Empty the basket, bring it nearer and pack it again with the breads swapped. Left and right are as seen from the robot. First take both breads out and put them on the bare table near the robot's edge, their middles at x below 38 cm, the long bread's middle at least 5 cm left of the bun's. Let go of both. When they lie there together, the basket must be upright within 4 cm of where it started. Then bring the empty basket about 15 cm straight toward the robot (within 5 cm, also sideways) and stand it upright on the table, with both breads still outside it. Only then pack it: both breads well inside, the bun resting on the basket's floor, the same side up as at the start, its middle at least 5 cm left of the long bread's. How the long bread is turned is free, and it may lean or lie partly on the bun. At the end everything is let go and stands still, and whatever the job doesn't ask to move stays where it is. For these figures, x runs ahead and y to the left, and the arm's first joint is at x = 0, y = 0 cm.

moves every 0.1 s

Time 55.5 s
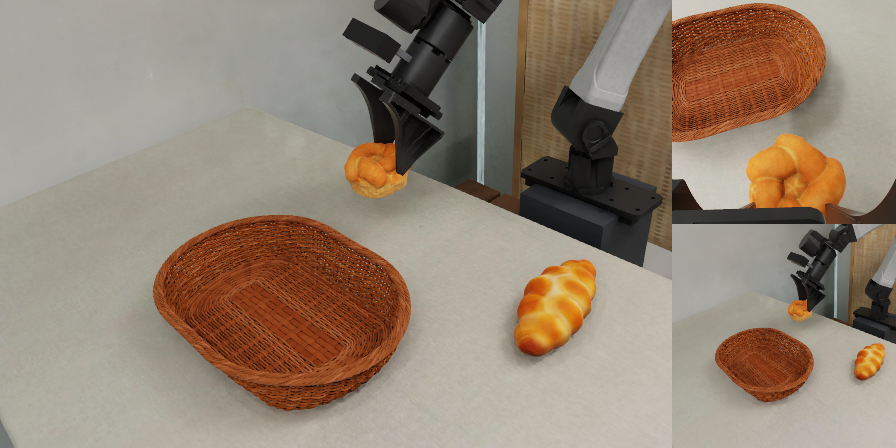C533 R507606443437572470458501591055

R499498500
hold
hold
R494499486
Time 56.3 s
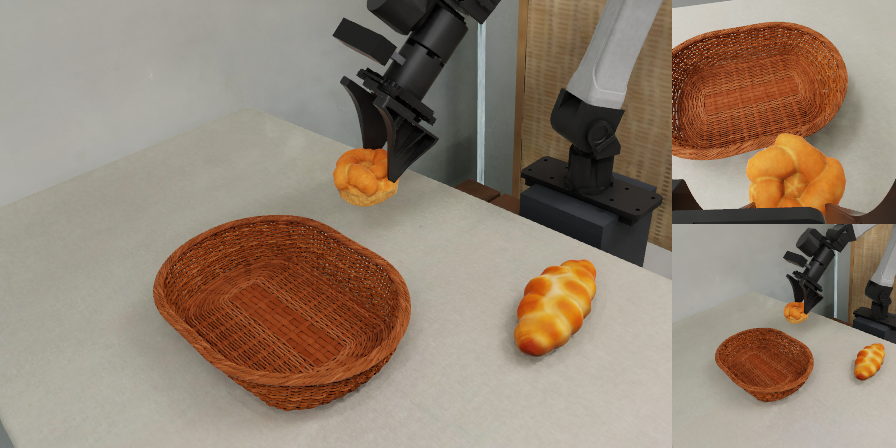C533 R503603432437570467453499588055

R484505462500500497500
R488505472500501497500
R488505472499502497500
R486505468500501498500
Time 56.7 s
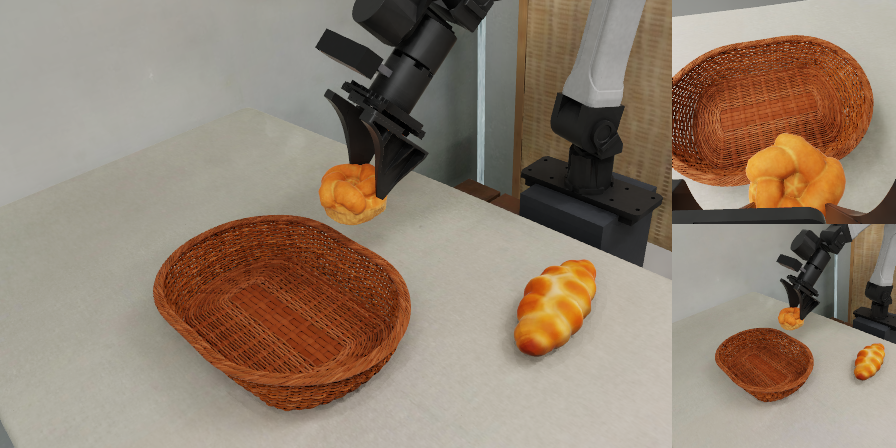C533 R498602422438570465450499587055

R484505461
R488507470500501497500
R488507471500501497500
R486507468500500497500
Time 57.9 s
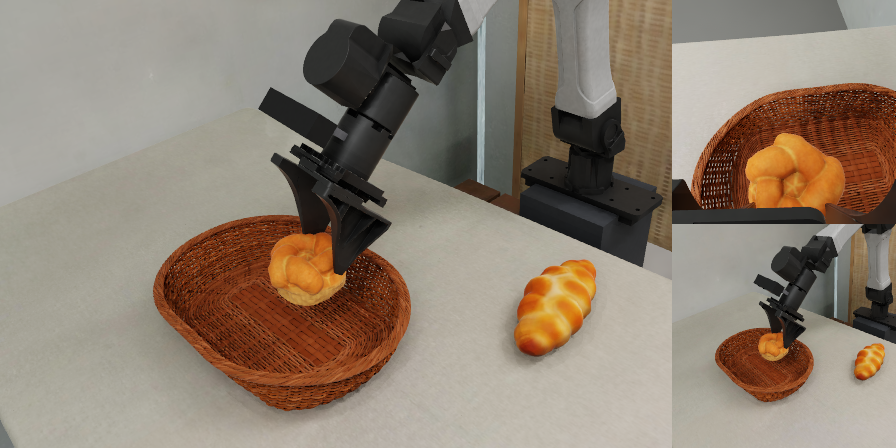C533 R484606390440569459444500583055

R496543493501502497500
R502549497503501494500
R508551501504501492500
R511551504505501492500
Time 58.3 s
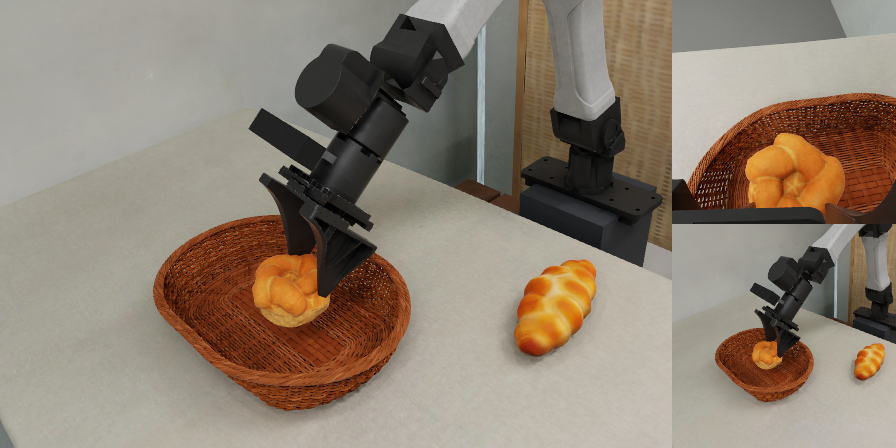C533 R480611388438566458444500583055

R512547505504501492500
R512544505504501493500
R512542505504501493500
R513542505504501492500
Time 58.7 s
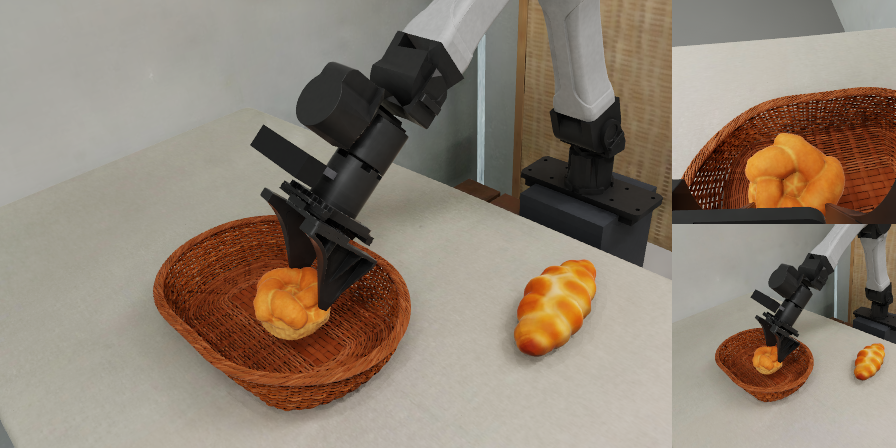C533 R480615387438566458444500583055

R513542505504501492500
R513542505504501492500
R514540505504501493500
R514537506504501493500
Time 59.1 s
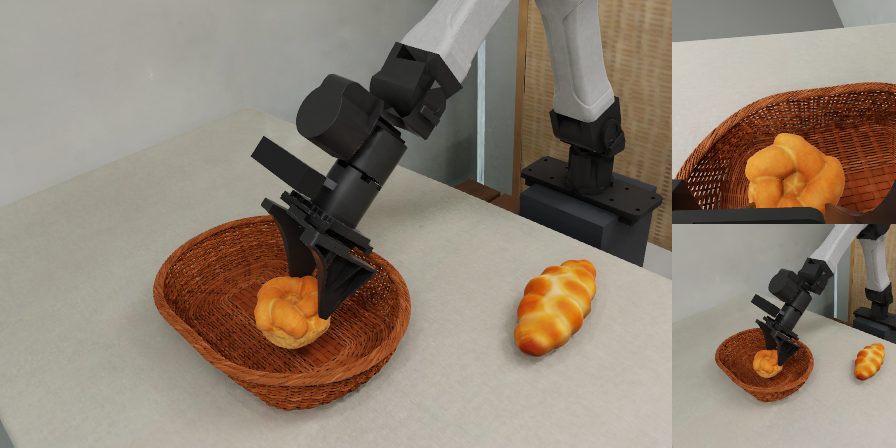C533 R480618387438566459444500583055

R514534506504501493500
R513533506504501492500
R513533506504501492500
R513532506504501493500
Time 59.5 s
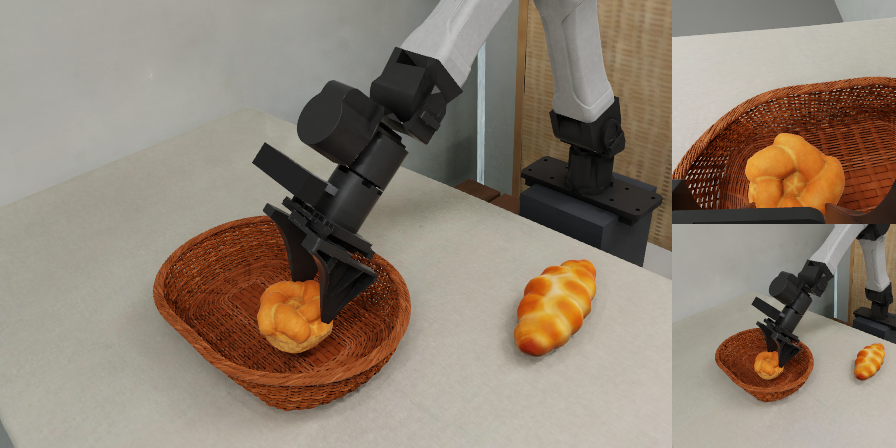C533 R481621388439568460445500583055

R512527506503500494500
R507515503502500496500
R502504500
hold
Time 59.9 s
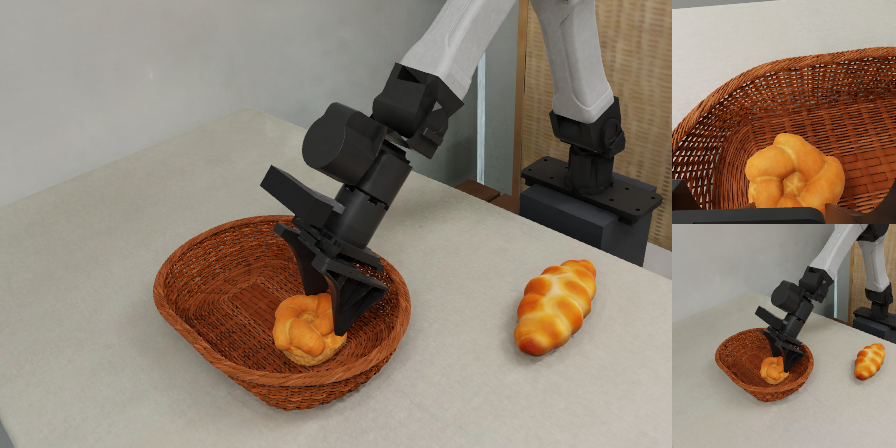C533 R483626389442572461445500584055

hold
R500500499500500500519
R500500499500500500519
R500500499500500500509
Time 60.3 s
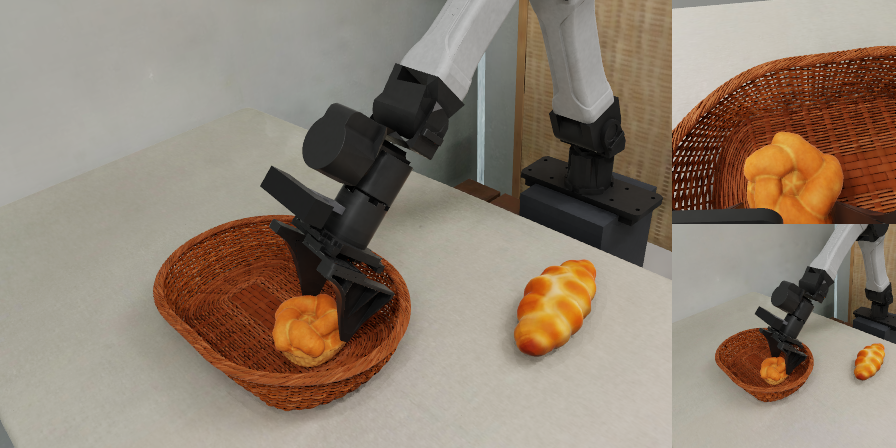C533 R483626389442572462445500584075

hold
hold
hold
hold
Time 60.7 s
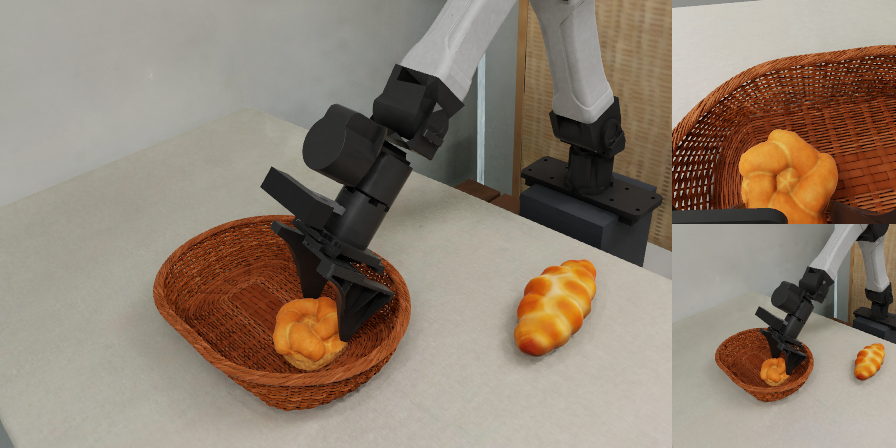C533 R483626389442572462445500584073

hold
R505485503
R510471506
R511448507
R507422504496500505500
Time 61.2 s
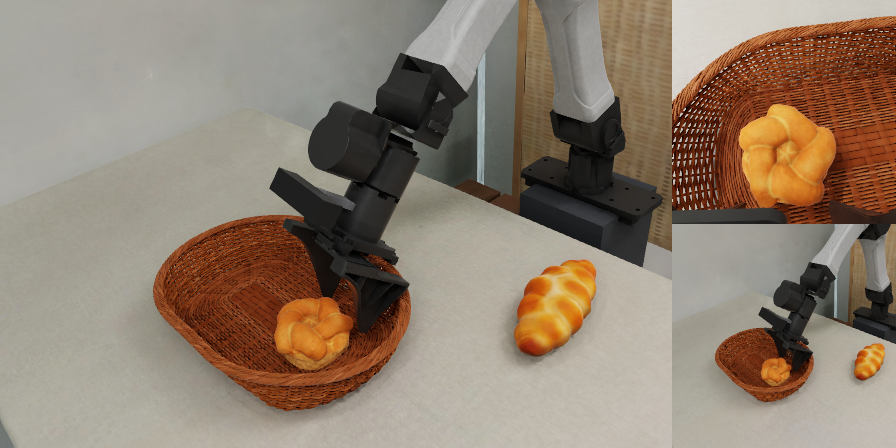C533 R490625393449579466445500583073

R496426497494500509500
R502433495492498511500
R519451500495496507500
R532461505497495504500
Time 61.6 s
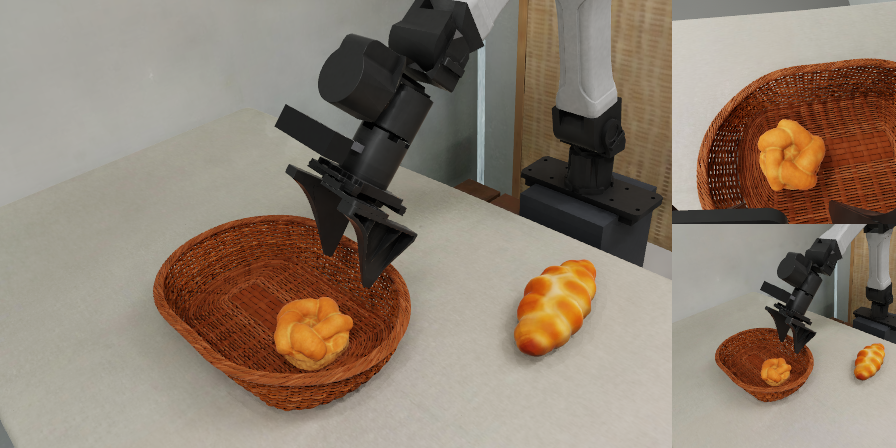C533 R493609392445574461443500582073

R539473508498494503500
R543485510498493502500
R546494511499493501500
R534495509499495501500
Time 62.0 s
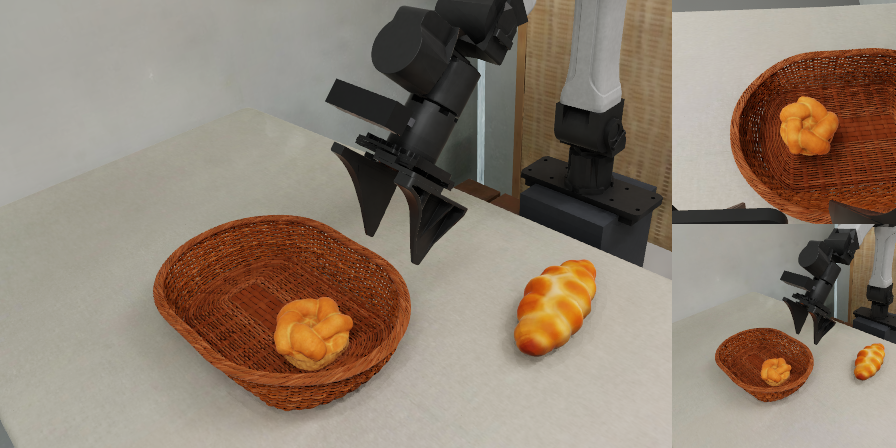C533 R506606394447573458438500578073

R533494508499495502500
R536494509498494502500
R543495510499493502500
R531493508498495502500
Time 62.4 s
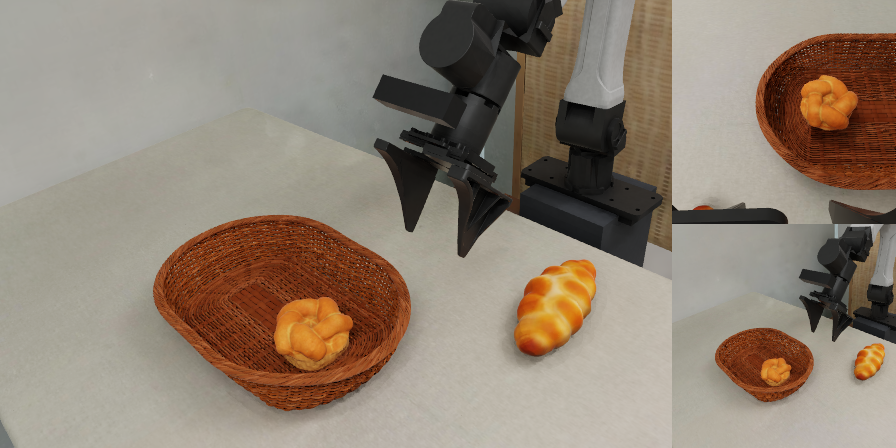C533 R518606395450573454432500573073

R531495508498496502500
R535498510499496501500
R543499512499495501500
R530496510499497502500
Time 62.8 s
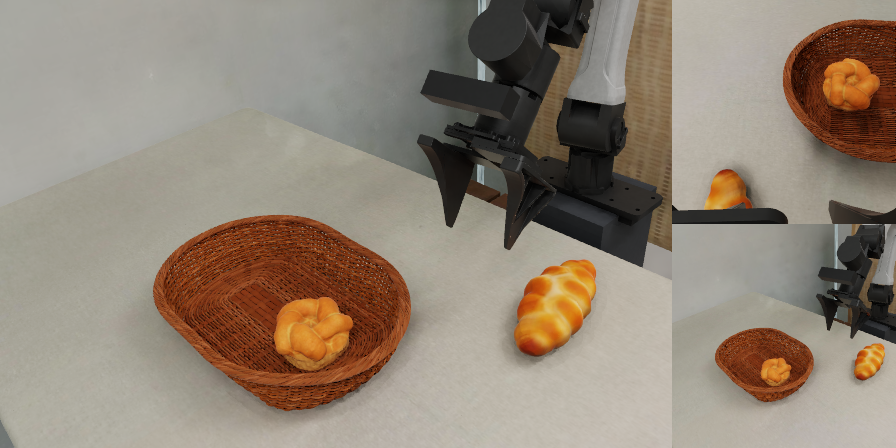C533 R530606397454573450427501568073

R529496510499498502500
R533499511499497501500
R541501513499496501500
R528499510
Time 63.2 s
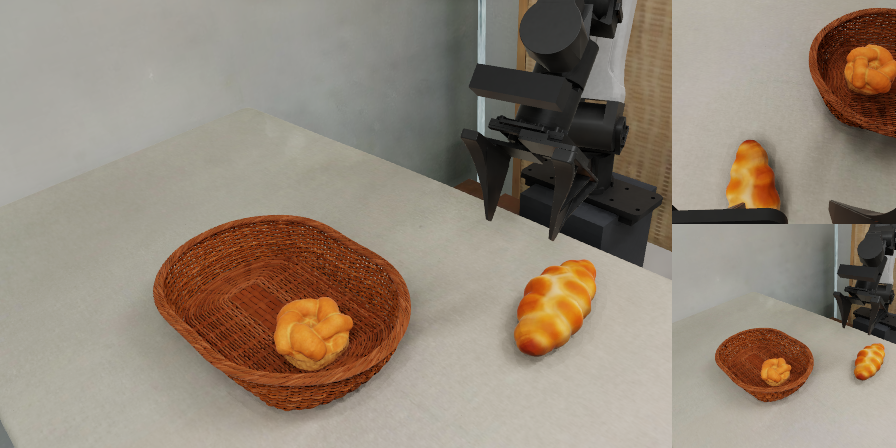C533 R542607399458574447422500563073

R527501509498499501500
R529504511499499501500
R533506512500497501500
R525503510
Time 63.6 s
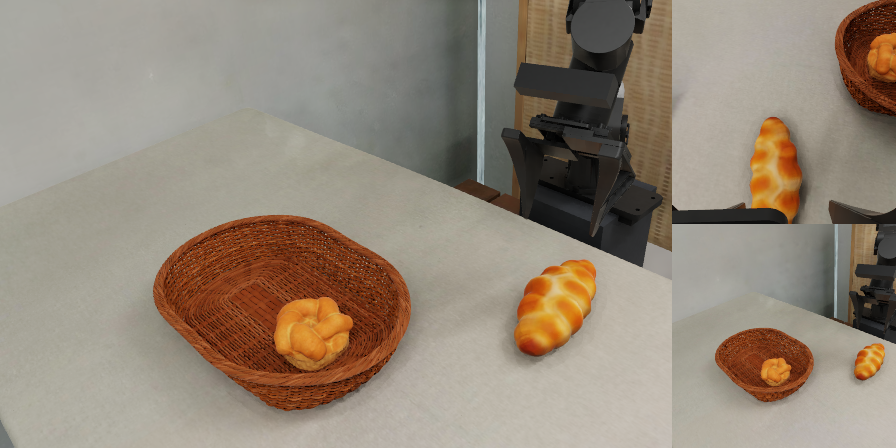C533 R553608400461574445419500558073

R514507507498501501500
R507512506
R504514505
R503510504498501501500
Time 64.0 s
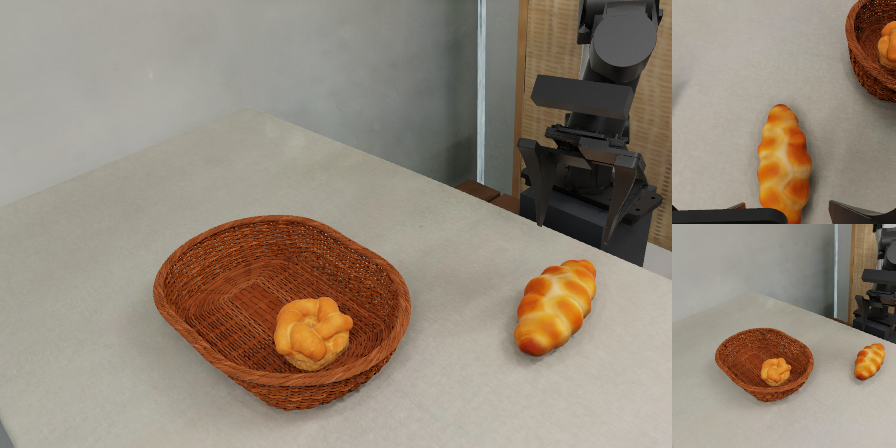C533 R556612401461574445419500558073

R502507503
R502506503
R502506502
R502506502
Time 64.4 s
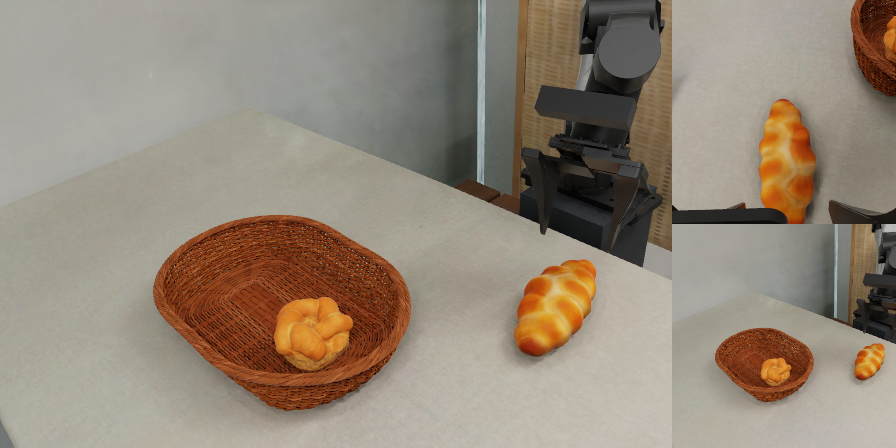C533 R558615401461574445418500558073

R502505502
R501503503
R499501503
R498499502
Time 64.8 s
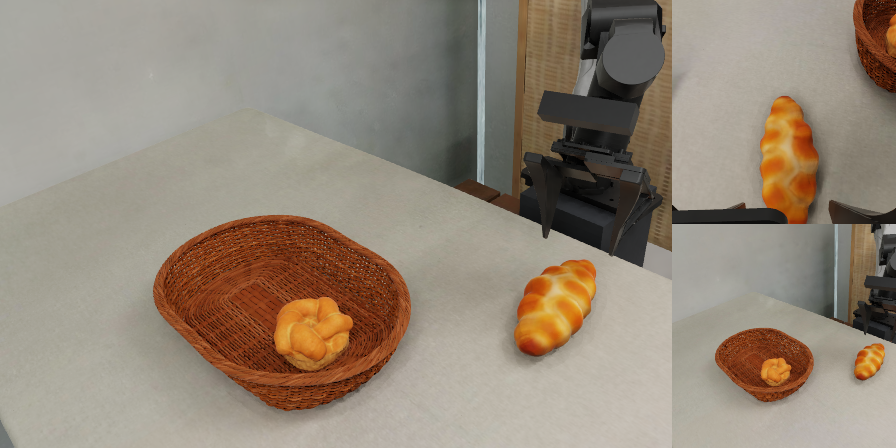C533 R558617401461574445419500558073

R499499502
R499499502
R499499502
R499499502
hold
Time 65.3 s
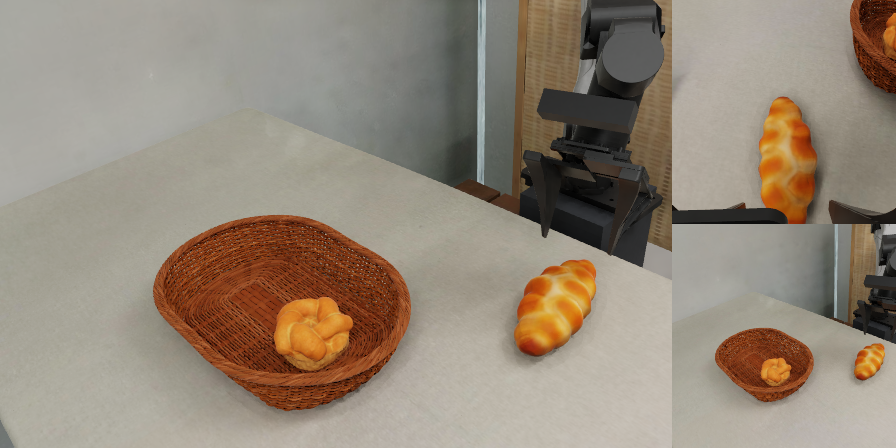C533 R558616402460573444419500559073

hold
hold
hold
R495509496501497500500
R491517492501496501500
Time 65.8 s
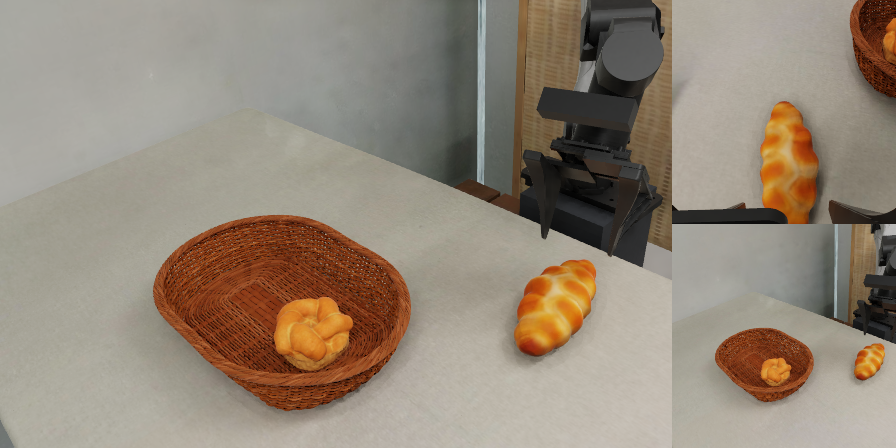C533 R557616400459570442419501558073

R494518495503495500500
R496523499505495499500
R495520496504495499500
R496517497504496499500
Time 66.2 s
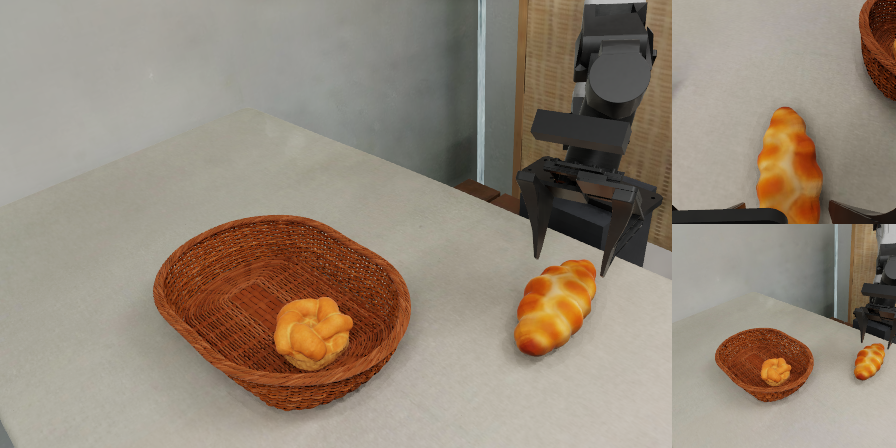C533 R555622398460570441417500556073

R497517499504497498500
R498515499503497498500
R498515499503498498500
R499513501503498499500
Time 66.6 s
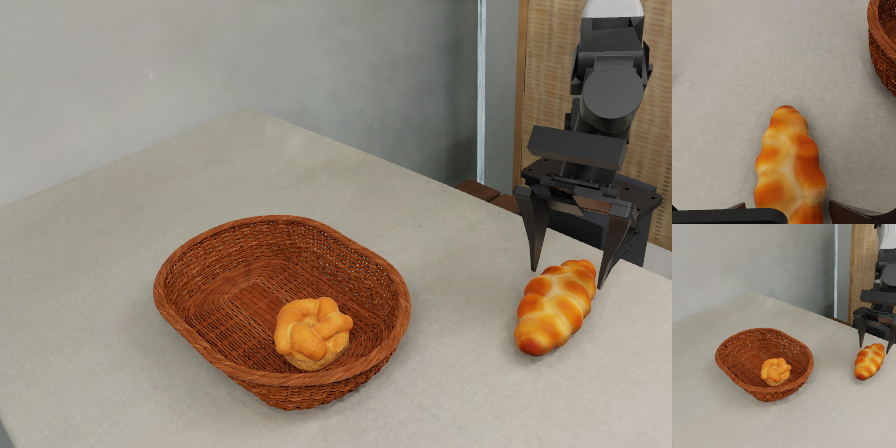C533 R554625396461571441417500555073

R498512500503498499500
R498512500503498499500
R498513499503498499500
R498514500503499498500
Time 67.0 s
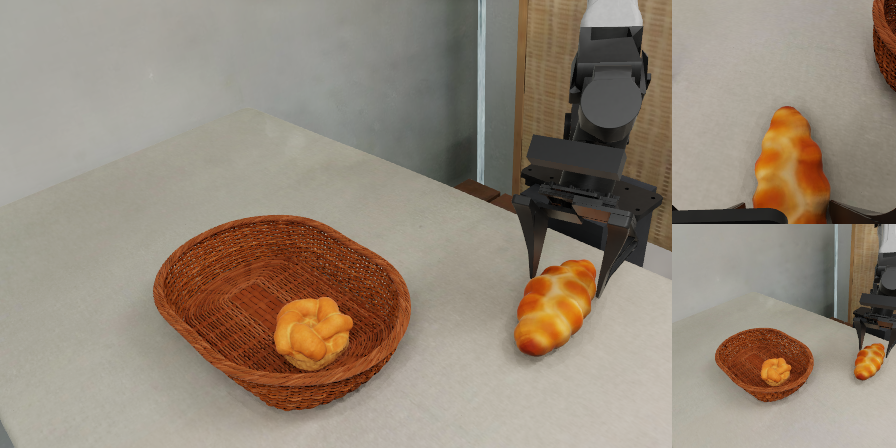C533 R553627395461570441417500555073

R498511501503499498500
R499509503503499498500
R500506502503498499500
R500506502503498499500
R500505502503498499500
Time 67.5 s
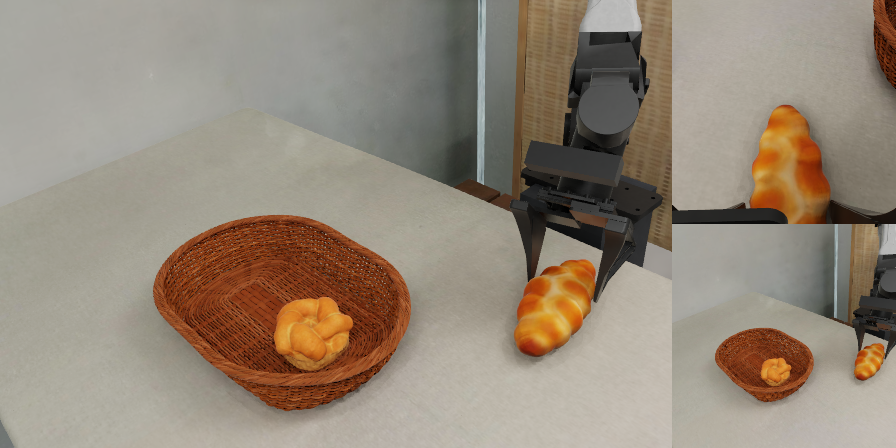C533 R553628395461571442417500555073

R500505502502498499500
R500504501
R500502501
hold
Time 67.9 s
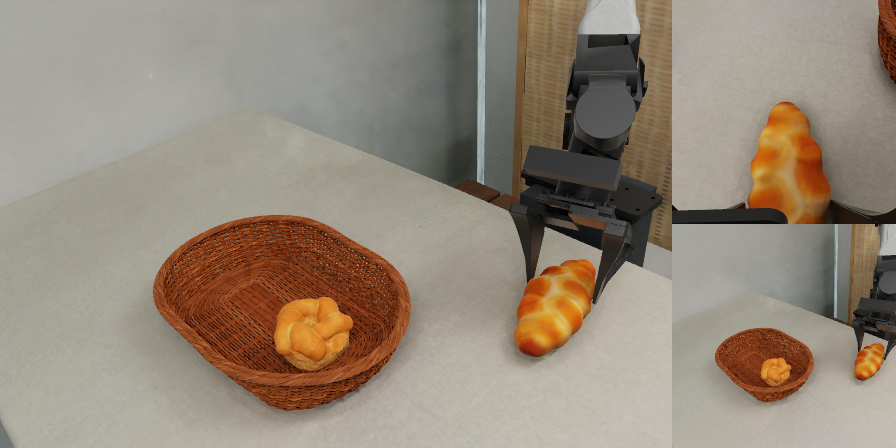C533 R553629396462572442416499554073

hold
hold
hold
R500501500501501500495
R500501500501501500495
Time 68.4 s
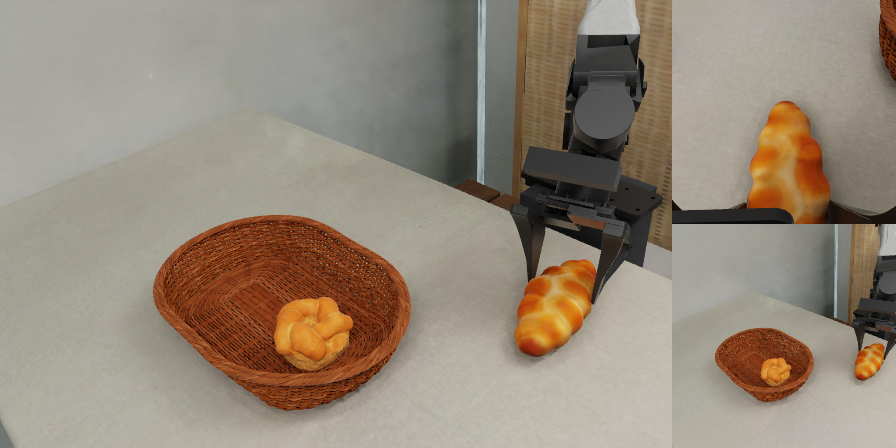C533 R553629396463572442416499554069

R500500500500501500490
R500499499500500499490
R500499499500500500490
R500499499499500500490
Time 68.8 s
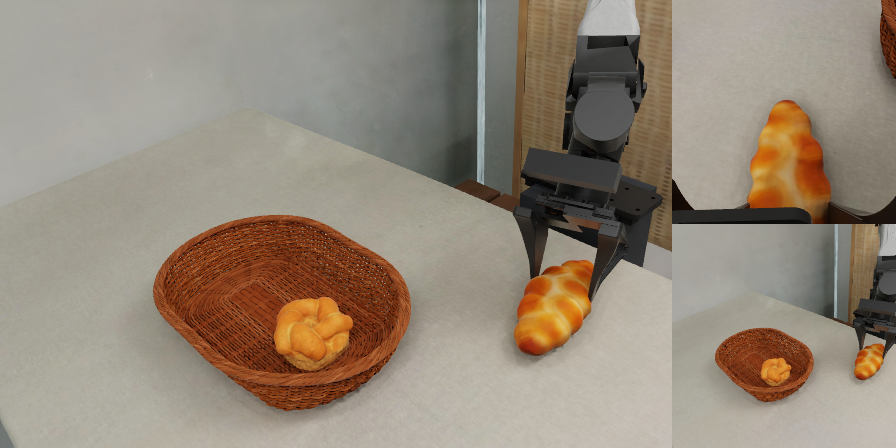C533 R553630396463573442416499554061

R500499499499500500495
R500499499500500500495
R500481500500500500495
R500464500500500500505
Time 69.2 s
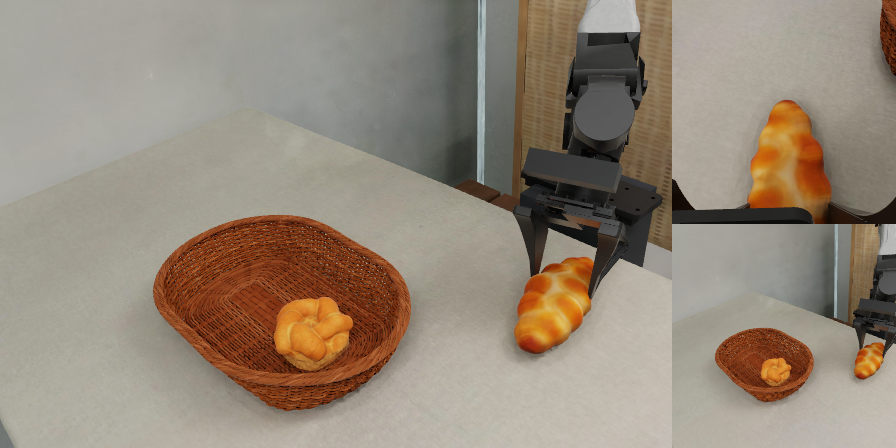C533 R554629398464576445416498554061

R498441497497501501500
R493424489493501502500
R478427485489503504500
R466442488489504504500
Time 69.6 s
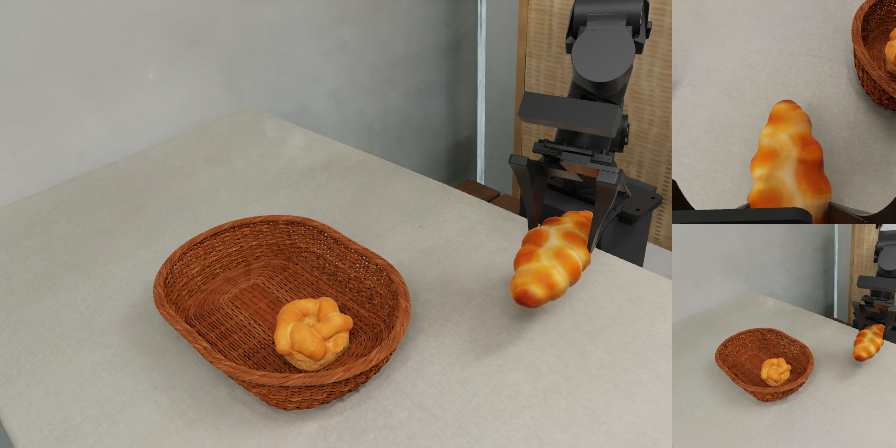C533 R551612398462576447418499557061

R463460496494504503500
R462474500497503502500
R459481498497502502500
R457486499497502502500
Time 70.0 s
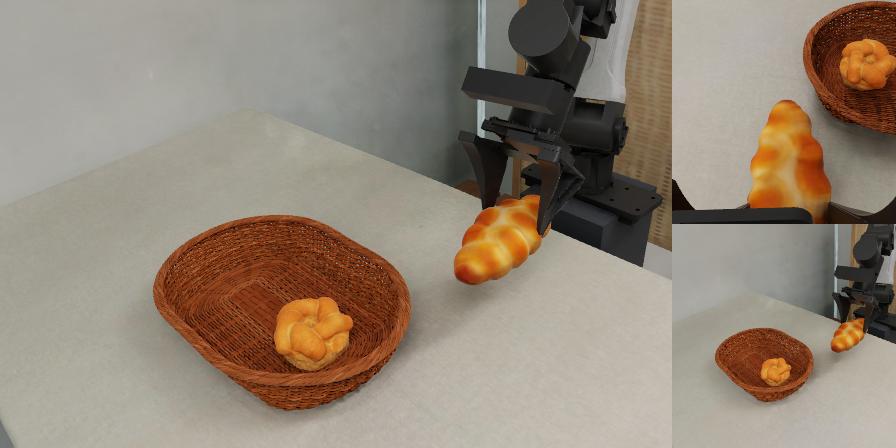C533 R538608401458576450424500564061

R469486495496500503500
R468484494496500504500
R462483495496501504500
R453484497496503504500
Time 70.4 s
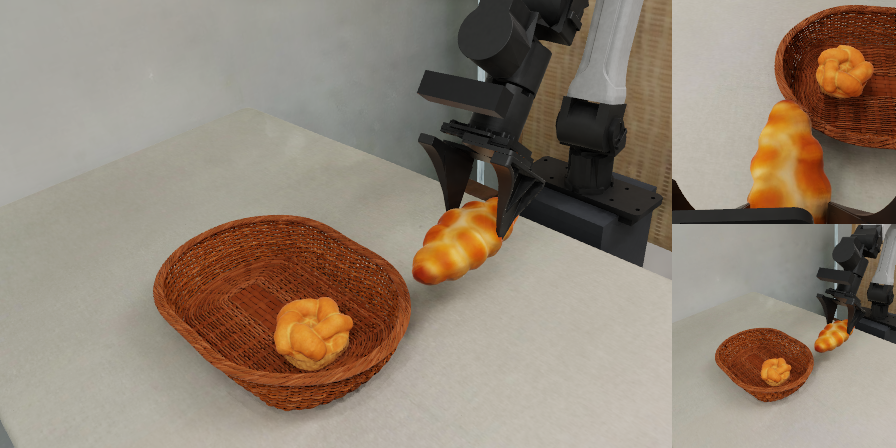C533 R527608403456576452427500568061

R465484496497501504500
R466485495497500504500
R461484496497501504500
R451485498497504504500
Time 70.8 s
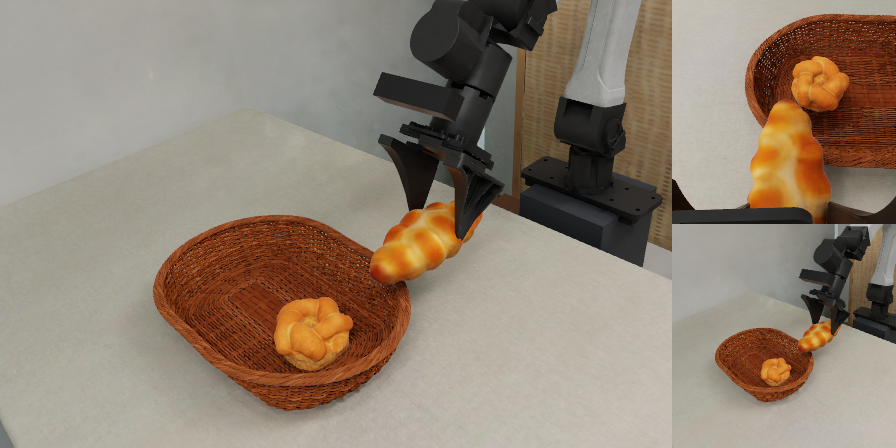C533 R516608404454576454430501572061

R463485497497502505500
R463485497497502505500
R459485498497502504500
R450485500497504504500
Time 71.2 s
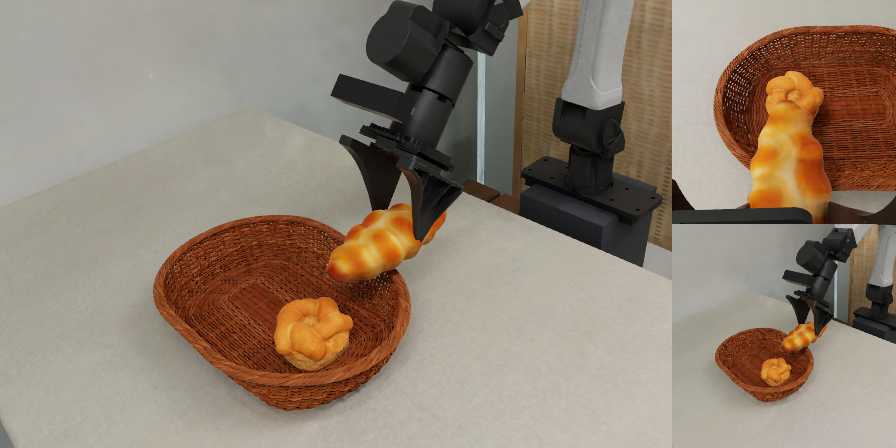C533 R505608406451576457435501576061

R462486498498502505500
R462486498498502505500
R458485498498503505500
R449486501498505505500
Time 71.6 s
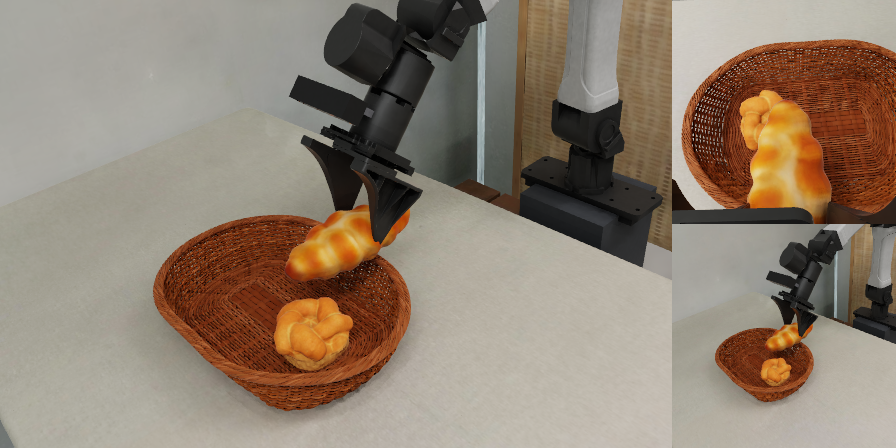C533 R494608407449576459439501579061

R461487501498503505500
R462487501498503504500
R457487500498504504500
R449487502499505504500
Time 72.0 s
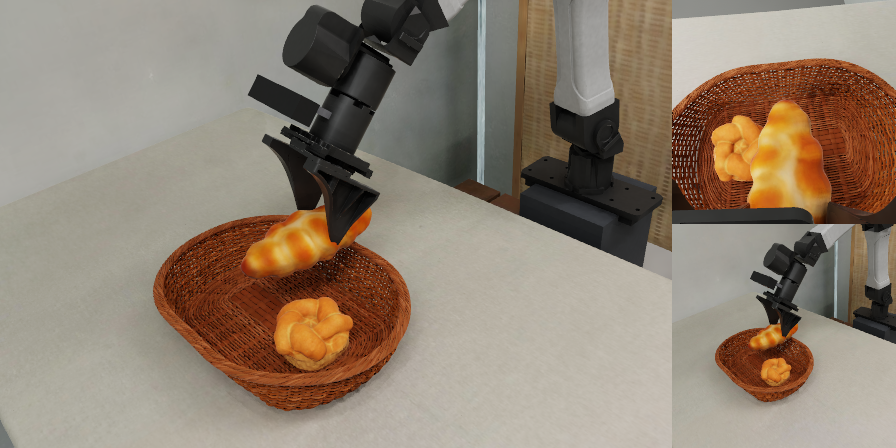C533 R482607408446575461443501582061

R463489502499504503500
R466498503499503503500
R464505503499504503500
R459509503499504503500
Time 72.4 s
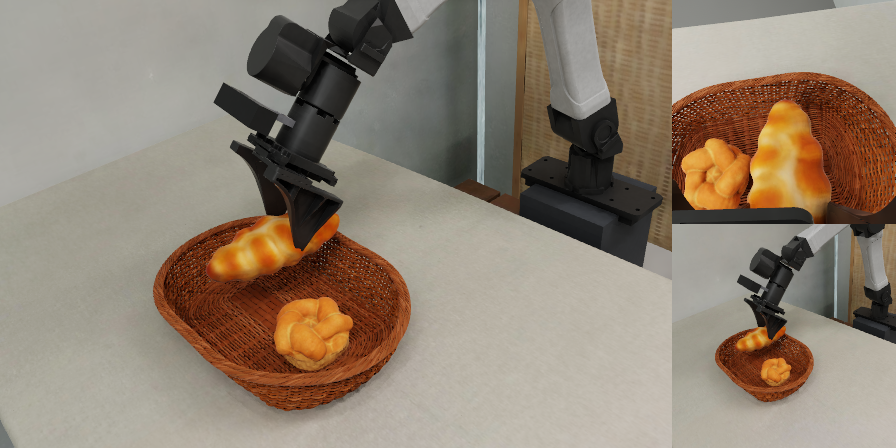C533 R472610410444575464447501585061

R469518502500503503500
R480519499499502504500
R488519498499501504500
R497524501
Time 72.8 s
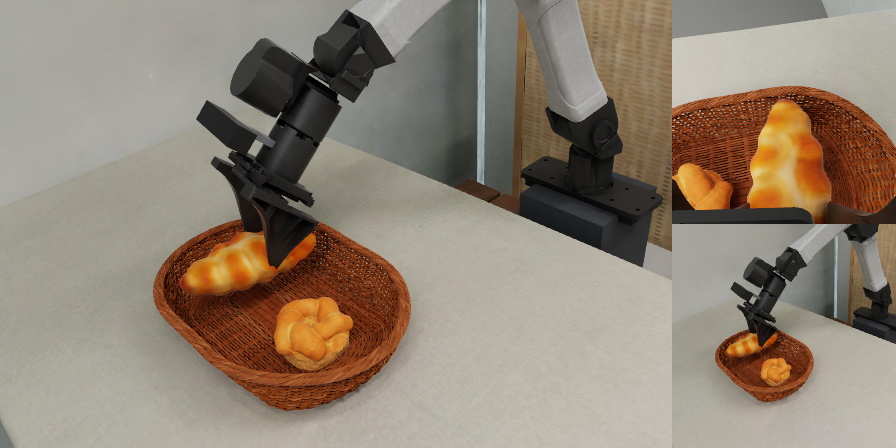C533 R465615409440571463448500586061

R502528503
R502527504502501497500
R500522503
R499517502
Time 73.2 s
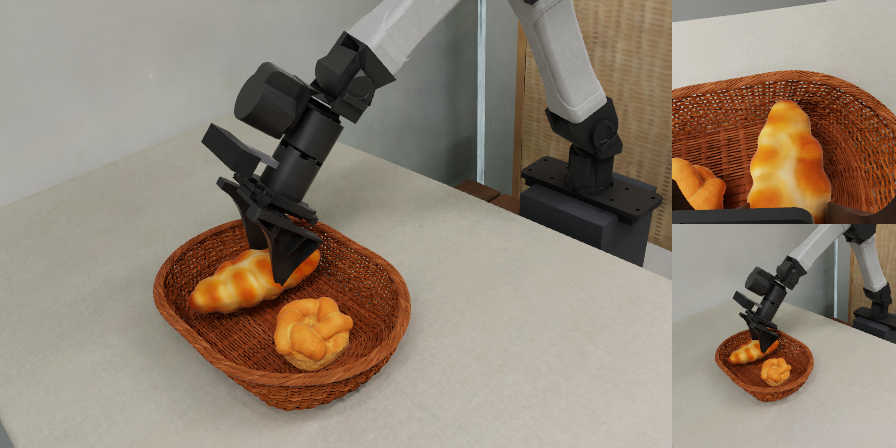C533 R465621409441572464448501586061

R500516503
R500516503
R500516503
R500517503
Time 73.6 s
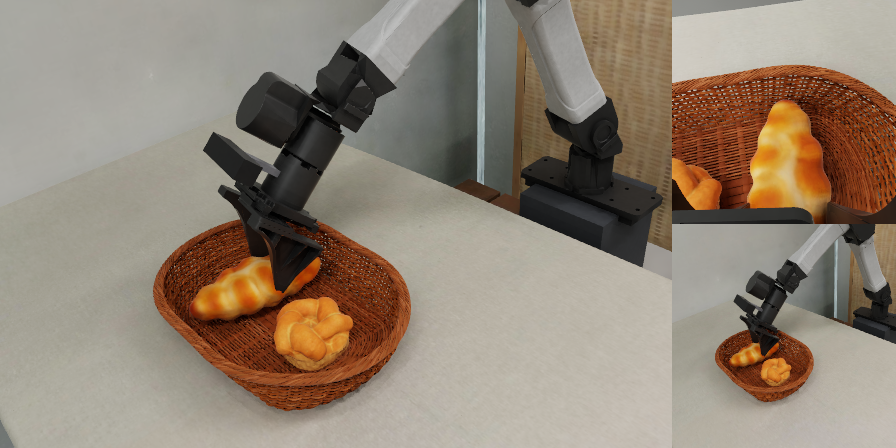C533 R465624409441572464448501586061

R501514503
R501511503
R500508503
R499507503
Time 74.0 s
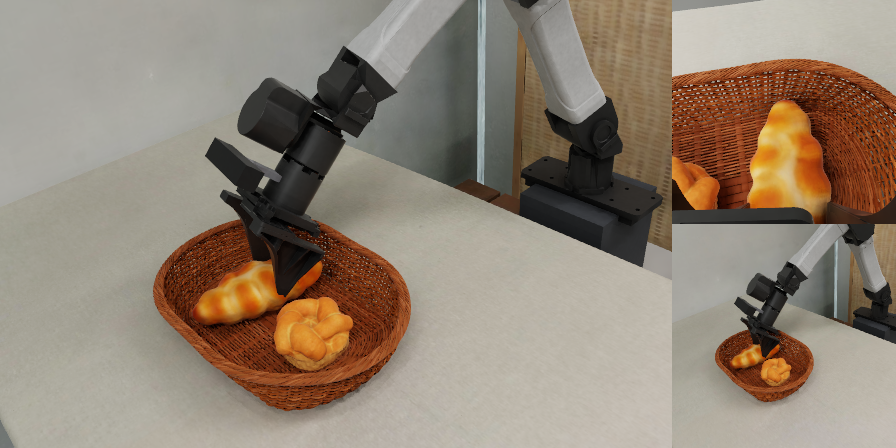C533 R465626409441573464448501586061

R499507503
R499507503
R501506503
R500504502
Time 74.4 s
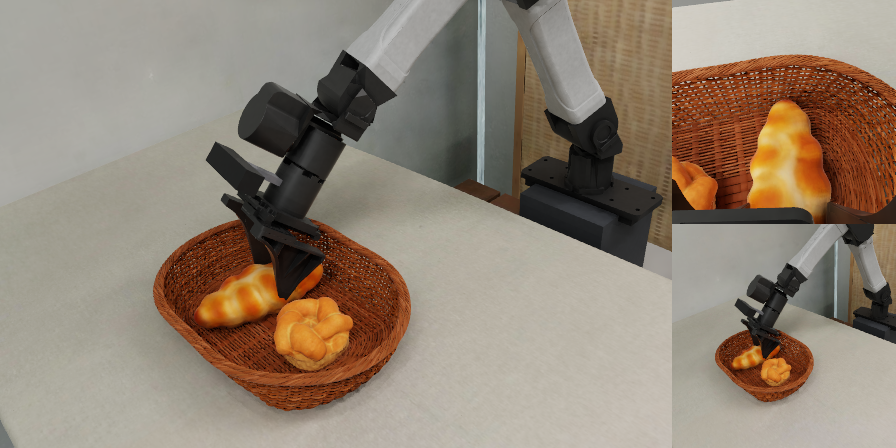C533 R466627409442573464448501586061

R499501501
R499501501
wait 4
R500500501500500500514
R500500501500500500513
R500500500500500500509
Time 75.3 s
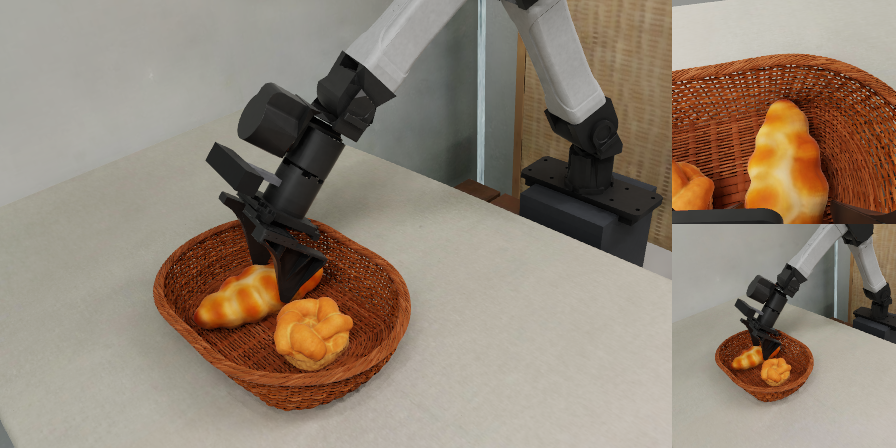C533 R465627410441573465449501586075

hold
hold
hold
R507486503
R513472506
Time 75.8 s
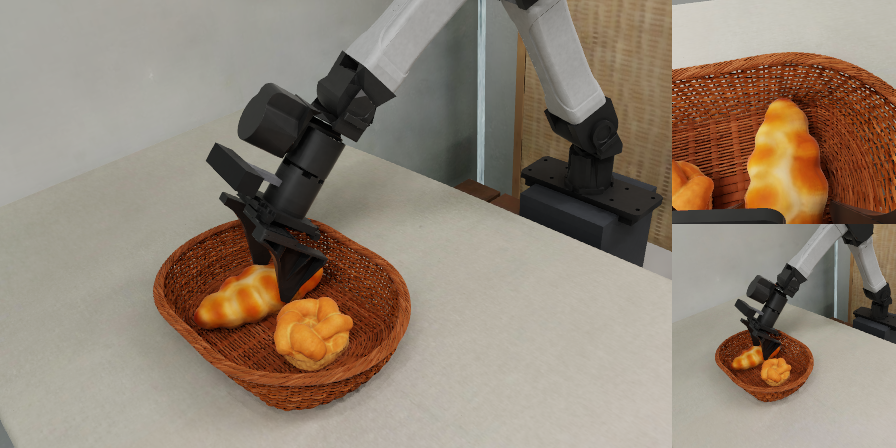C533 R467628411443575465449501586074

R521450511
R521425513498499505500
R509429507497499509500
R510427507497499509500
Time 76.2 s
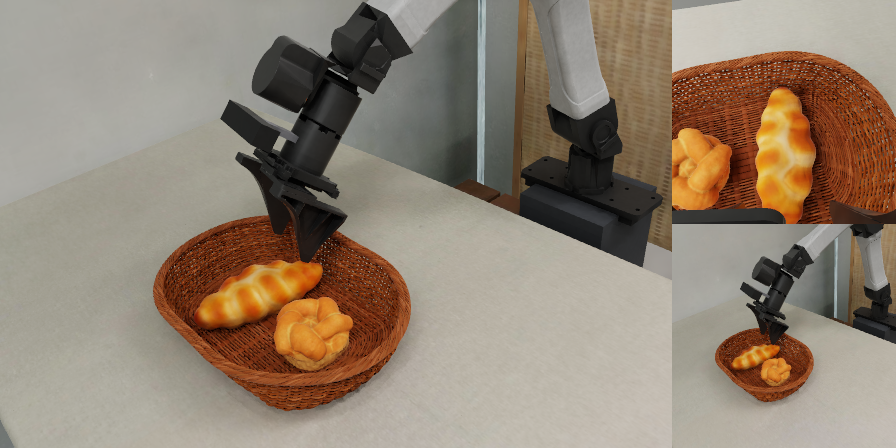C533 R474615415445576467450501586074

R517430510498499505500
R518422511498499506500
R502425504496499512500
R501422503495498513500
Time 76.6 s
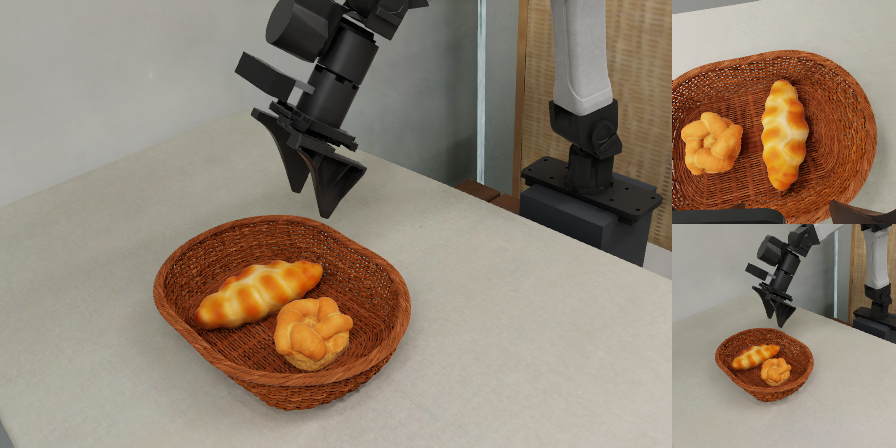C533 R481602419446578468450501587074

R502444502496498509500
R500458501497498508500
R497466498497498508500
R498469497497498507500
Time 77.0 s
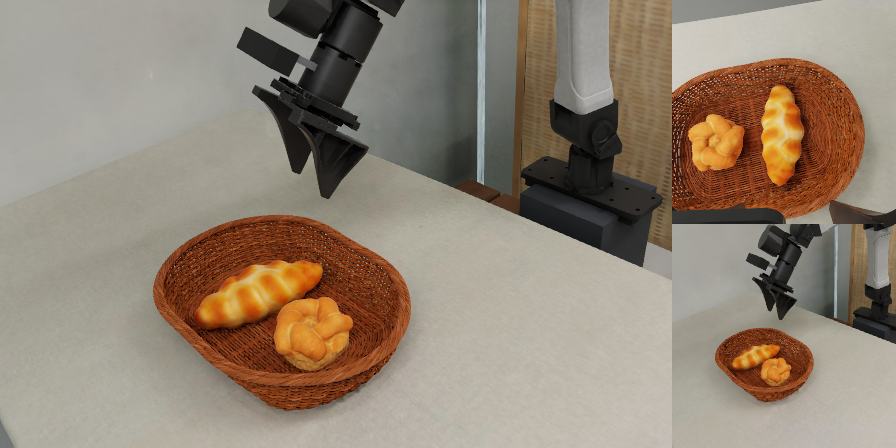C533 R482598420445577468450501587074

R498469497497498507500
R498469497497498507500
R498472497497498507500
R499481497497499505500
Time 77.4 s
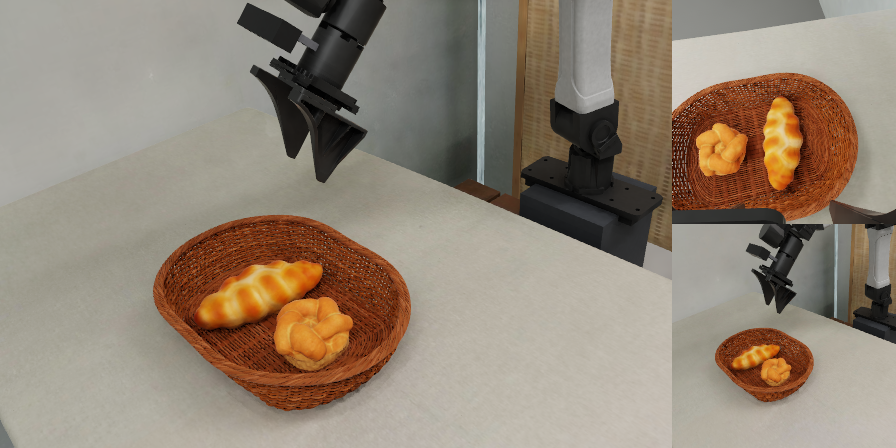C533 R481591420441573466449500586074

R500493498
hold
R500503500
R499503500
R499503500
R499503500
R499503500
R499503500
R500503500
R500503500
R499503500
R500503500
R500503500
R500503500
R500503501
R500503500
R500503500
R500503500
R500503500
R500503500
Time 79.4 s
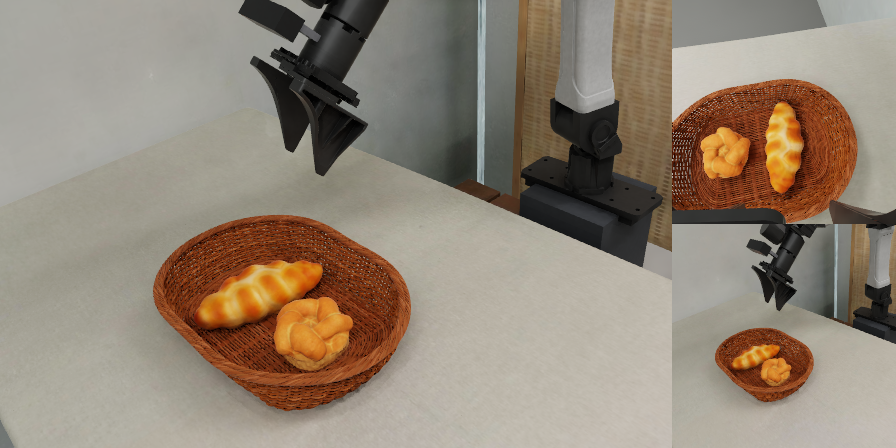C533 R481589419441572465449500586074

R500502500
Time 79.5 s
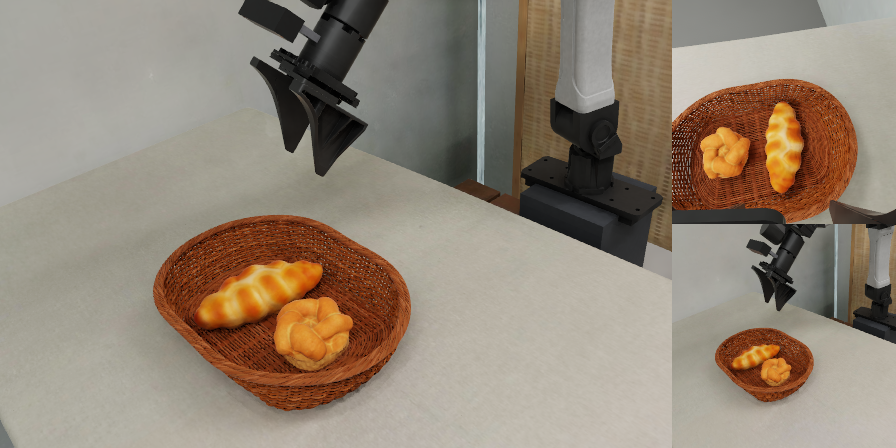C533 R481589419441572465449500586074

done
